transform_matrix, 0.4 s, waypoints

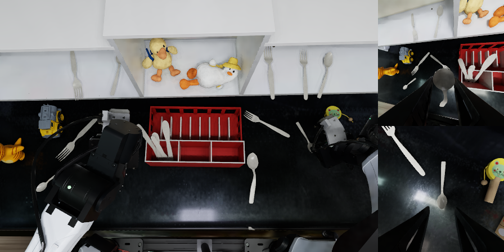R 298 -388 53, 30 13 -94, 38 -92 0, 43. L 287 179 228, 57 16 -81, 0 -98 -20, 36. Camera 147 -3 848, 27 2 -96, 0 -100 -2
right matrix: 0.872 0.383 0.303 0.298 0.362 -0.924 0.126 -0.388 0.328 0.000 -0.945 0.053; gripper: 0.043
left matrix: 0.821 -0.004 0.571 0.287 -0.116 -0.980 0.160 0.179 0.559 -0.197 -0.805 0.228; gripper: 0.036

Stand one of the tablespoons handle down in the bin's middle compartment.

right matrix: 0.874 0.381 0.301 0.298 0.359 -0.925 0.126 -0.388 0.327 -0.002 -0.945 0.054
left matrix: 0.500 0.018 0.866 0.299 0.023 -1.000 0.008 0.080 0.866 0.016 -0.501 0.297; gripper: 0.031
